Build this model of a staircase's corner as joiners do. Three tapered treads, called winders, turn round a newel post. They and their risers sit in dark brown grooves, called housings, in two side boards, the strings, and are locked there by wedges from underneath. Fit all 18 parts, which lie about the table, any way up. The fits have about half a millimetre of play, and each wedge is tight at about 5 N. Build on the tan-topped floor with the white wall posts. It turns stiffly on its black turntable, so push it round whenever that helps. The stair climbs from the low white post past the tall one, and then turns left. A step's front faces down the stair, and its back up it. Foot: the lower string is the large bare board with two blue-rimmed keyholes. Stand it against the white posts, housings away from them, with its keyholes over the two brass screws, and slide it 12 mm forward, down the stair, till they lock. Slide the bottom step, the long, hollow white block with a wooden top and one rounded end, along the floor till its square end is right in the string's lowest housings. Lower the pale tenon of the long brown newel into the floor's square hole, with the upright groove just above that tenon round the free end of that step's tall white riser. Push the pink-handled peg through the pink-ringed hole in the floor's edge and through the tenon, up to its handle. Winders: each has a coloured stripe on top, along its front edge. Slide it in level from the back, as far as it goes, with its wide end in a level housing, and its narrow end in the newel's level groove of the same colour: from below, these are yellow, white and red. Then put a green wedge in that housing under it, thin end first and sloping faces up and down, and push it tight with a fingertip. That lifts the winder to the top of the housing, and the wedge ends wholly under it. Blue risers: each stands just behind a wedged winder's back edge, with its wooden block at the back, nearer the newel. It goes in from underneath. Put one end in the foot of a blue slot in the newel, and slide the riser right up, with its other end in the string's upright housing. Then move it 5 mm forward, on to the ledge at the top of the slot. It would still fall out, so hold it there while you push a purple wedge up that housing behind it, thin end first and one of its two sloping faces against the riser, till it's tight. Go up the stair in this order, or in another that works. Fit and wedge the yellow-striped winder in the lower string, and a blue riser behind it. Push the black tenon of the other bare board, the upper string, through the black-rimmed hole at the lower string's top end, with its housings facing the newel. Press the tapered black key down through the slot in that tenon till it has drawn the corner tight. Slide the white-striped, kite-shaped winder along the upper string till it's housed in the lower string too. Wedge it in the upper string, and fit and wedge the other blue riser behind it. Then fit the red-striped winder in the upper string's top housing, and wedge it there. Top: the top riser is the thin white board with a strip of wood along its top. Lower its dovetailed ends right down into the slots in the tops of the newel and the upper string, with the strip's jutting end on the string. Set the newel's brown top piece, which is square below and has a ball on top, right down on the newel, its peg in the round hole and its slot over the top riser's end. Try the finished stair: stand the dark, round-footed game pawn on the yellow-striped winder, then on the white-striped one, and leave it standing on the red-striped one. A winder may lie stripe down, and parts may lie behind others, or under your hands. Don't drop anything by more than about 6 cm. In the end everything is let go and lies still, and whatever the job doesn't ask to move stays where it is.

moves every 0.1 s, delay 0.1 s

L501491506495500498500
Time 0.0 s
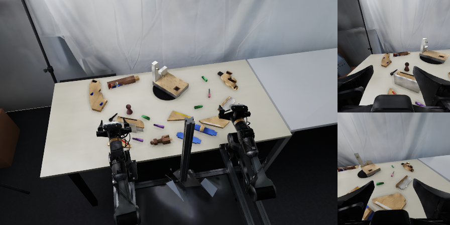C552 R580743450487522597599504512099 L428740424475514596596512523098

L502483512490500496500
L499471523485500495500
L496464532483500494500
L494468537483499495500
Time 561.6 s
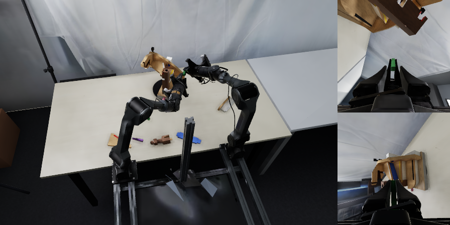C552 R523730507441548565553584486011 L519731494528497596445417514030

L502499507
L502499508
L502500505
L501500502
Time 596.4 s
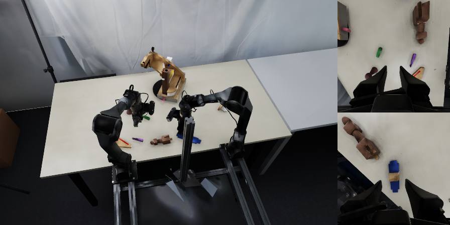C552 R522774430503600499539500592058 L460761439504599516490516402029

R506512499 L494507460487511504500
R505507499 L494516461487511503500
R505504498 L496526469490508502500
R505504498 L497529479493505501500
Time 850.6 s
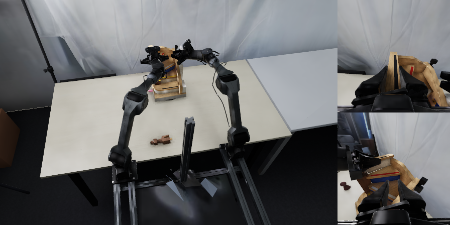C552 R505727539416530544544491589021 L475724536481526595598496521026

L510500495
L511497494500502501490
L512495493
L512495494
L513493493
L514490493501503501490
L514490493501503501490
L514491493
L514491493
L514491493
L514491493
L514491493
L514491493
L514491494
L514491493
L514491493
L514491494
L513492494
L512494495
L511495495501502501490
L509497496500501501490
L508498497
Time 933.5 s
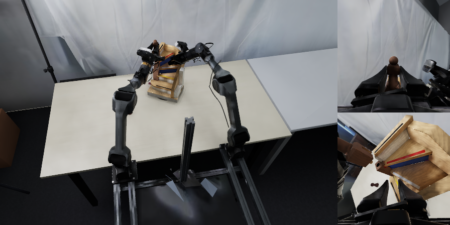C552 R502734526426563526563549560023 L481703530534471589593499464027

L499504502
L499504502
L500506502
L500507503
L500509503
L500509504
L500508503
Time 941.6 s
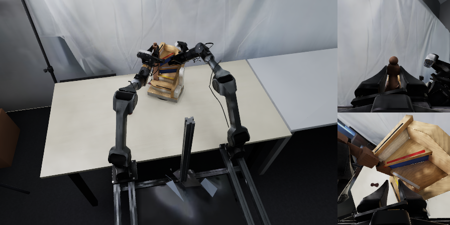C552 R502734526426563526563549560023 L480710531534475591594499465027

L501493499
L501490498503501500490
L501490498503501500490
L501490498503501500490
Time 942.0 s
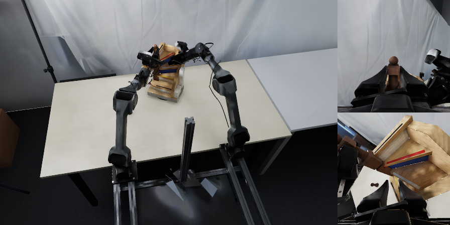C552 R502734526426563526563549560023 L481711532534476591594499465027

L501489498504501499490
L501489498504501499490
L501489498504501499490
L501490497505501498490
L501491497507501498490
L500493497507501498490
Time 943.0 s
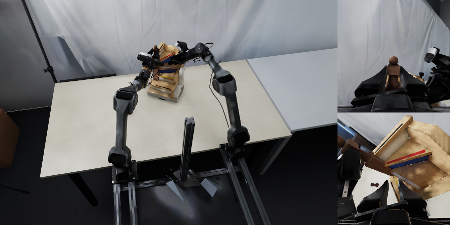C552 R502734526426563526563549560023 L481712531534472590593499464027

L500495499503500499490
L500495499503500499490
L500495499503500499490
L500495499503500499490
L500495499
L500495499503500499490
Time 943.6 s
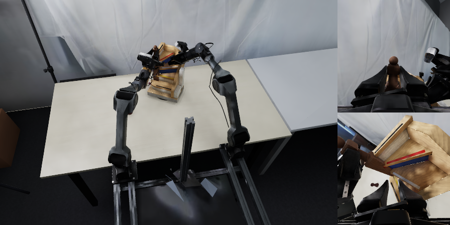C552 R502734526426563526563549560023 L480712531534472590593499464027

L500495499
L500495500
L500496500
L500496500
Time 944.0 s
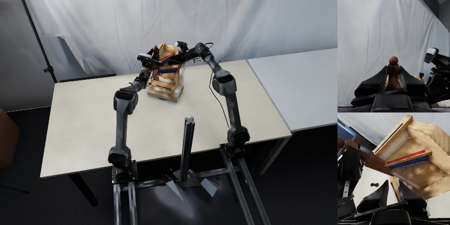C552 R502734526426563526563549560023 L480712531534471589593499464027

L500496500
L500496500
L500496500
L500496500
L500496500
L500497500
L500497500
L500497500
L500497500
L500497500
L500497500
L500497500
L500497499
L500498499
L499499500
L499501500499500500490
L499502500
L499503500
L500503500499500500528
L500502500499500500528
L500502500499500500518
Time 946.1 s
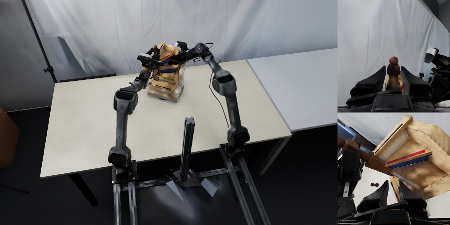C552 R502734526426563526563549560023 L480712531534470589593499464052

L500502500
L500502500
L500503500
L500502500
L500502500
L500502500
L497505493
L494507488
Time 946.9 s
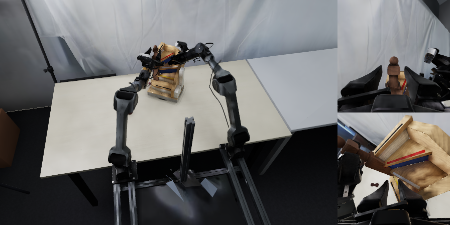C552 R502734526426563526563549560023 L480713531534471589593499464053

L494508485
L495502488
L495499489
L495499489
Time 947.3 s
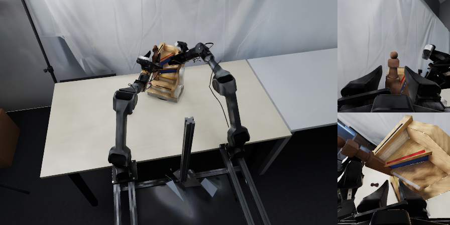C552 R502734526426563526563549560023 L479716528534472590593499464053

L495500489
L495500489
L495500489
L495500489
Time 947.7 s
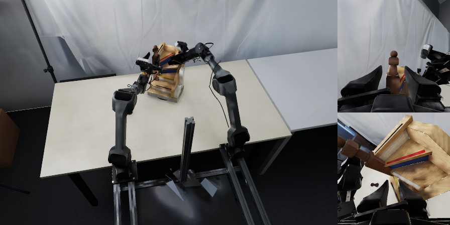C552 R502734526426563526563549560023 L478716524534472590593499464053

L496499491
L498499494
L499498496
L499498496
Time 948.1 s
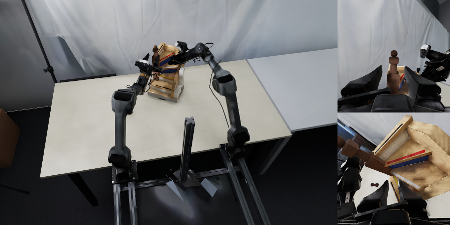C552 R502734526426563526563549560023 L477717523534471590593499464053

L499498496
L499498497
L499498497
L499498497
L499498497
L499498497
L499498497
L499498497
L499499498
hold
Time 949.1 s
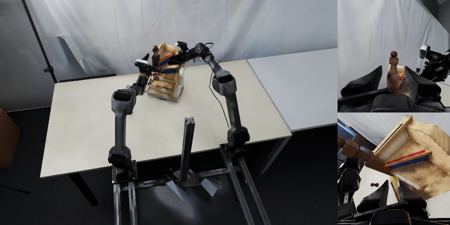C552 R502734526426563526563549560023 L477716522534471590593499464053

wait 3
L487494498498496501500
L473487496496493502500
L476489498496494502500
L471492497495492502500
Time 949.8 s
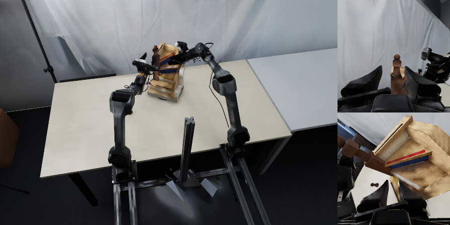C552 R502734526426563526563549560023 L471711521530472591595500469053

L467494495493491502500
L463494493491490502500
R492497493501502500533 L460493490491489501500
R485494487502503500533 L459494487490489501500
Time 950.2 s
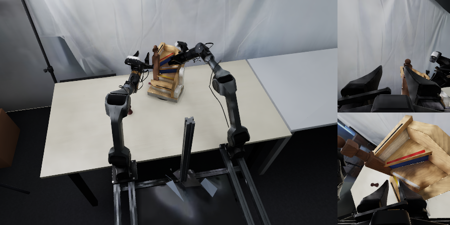C552 R502734526426563526563549560030 L462708518523477595597501477053

R479491483503504499519 L461495486490489501500
R475489477506504499500 L461497484490489501500
R473489472507505499500 L462498481490489501500
R475490471508506500500 L463499480490490501500
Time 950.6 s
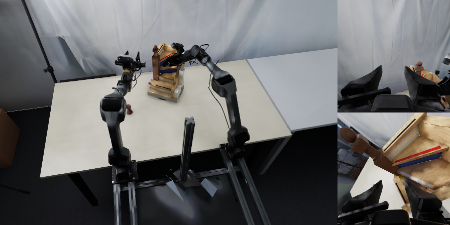C552 R494732518428562531565547559056 L447704512510486599600501491053

R474497477508505500500 L465501478490490501500
R473504482508505500500 L465502476490490500500
R474509486508504500500 L467503475490490500500
R472516489508504500500 L468505473490491499500
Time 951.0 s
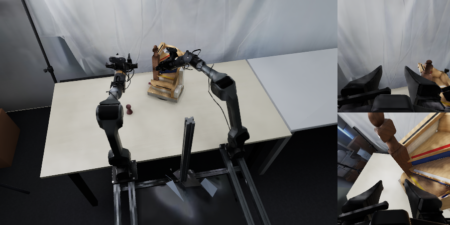C552 R485732511429560537568543560056 L437702504500493600600502500053

R471520492508504500500 L469506470489491499500
R470522493508503500500 L470507470489491499500
R470527492508503500500 L474509469489492498500
R470530489509503499500 L477510467490492498500
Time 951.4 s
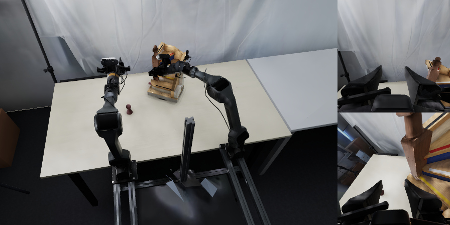C552 R474739507430556545569538561056 L425701492488504599599502512053

R471530488509502499500 L480511467490493497500
R472529484510502499500 L481512466490493497500
R474528482510502499500 L482514464489493497500
R475527481510502500500 L483515464489493497500
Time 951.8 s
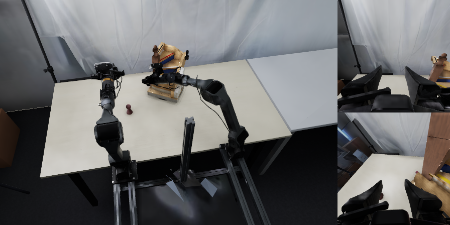C552 R464749502431552551571531563056 L418703480480512597598501520053

R476526479511501500500 L485517463489492497500
R477526477512501499500 L485518462490492497500
R479525476512501499500 L486518462490492497500
R482525473512502499500 L487519462490492496500
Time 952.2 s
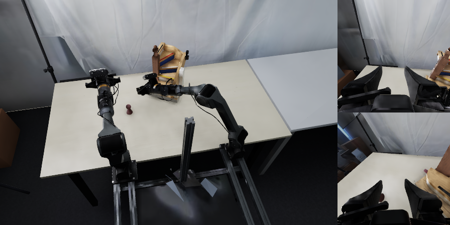C552 R456758494432546557571524566056 L413706467472521593596502529053

R485524471513502499500 L488521461490492496500
R486523470514501499500 L489522460490492496500
R488520467514500499500 L491523460490492496500
R490518466514499500500 L493524460490492495500
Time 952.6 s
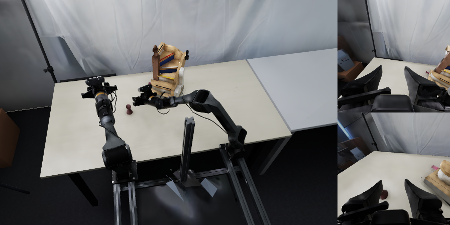C552 R451766484432539563572515568056 L409711454463530588593502538053

R492516467514499500500 L495523463491493495500
R495511475511499500500 L496519473492495496500
R494508480510499501500 L499517479493496496500
R494506484509499501500 L501516482494497496500
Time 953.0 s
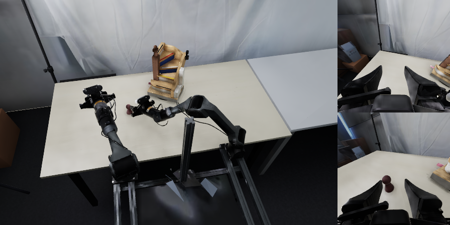C552 R448771474432531566571507570056 L408716443458537583590502544053

R494506486508499501500 L501516482495497496500
R495505487507498500500 L500515485495497497500
R496503489507498500500 L501513488495498497500
R497501492505499500500 L501509492496499497500
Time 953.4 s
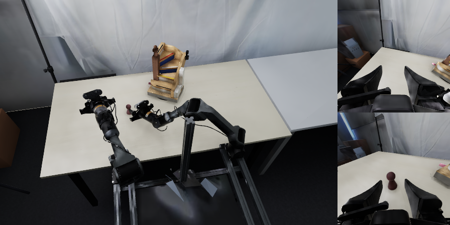C552 R446773471431527567571503571056 L408719438457540581588501547053

R496500496504499500500 L501507495497499498500
R494500500504499500500 L501506498
R492500503503499500500 L501505499
R492499504503499500500 L501505500
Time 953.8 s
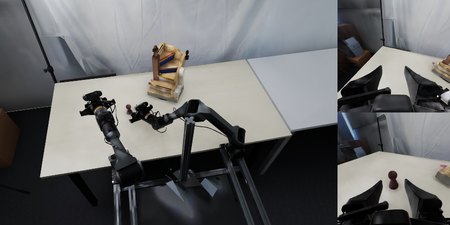C552 R445774470431526567570502571056 L408719436456541580588501548053

R493499504 L501505500
R496500503 L501505500
R498500501 L501505500
L501505500
